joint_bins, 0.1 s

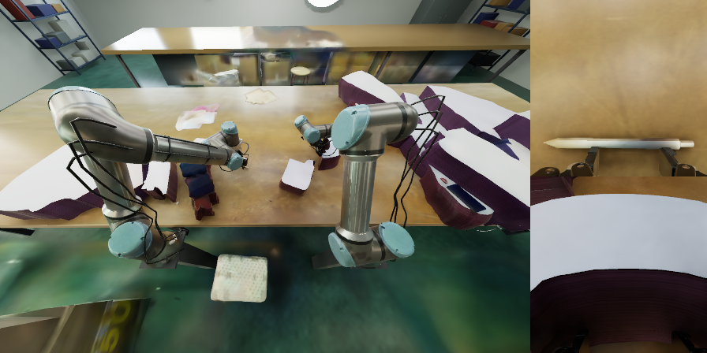R joints 98 -51 92 -116 -130 -67, 606 -417 22, -11 -66 -75, -99 15 1, 74. L joints 45 -64 109 -135 -90 -211, 491 162 15, 0 0 -100, -24 -97 0, 58. Camera -118 -18 777, 57 1 -82, 0 -100 -1

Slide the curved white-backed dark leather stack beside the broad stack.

126 127 131 124 127 125 216 129 130 124 130 128 129 167
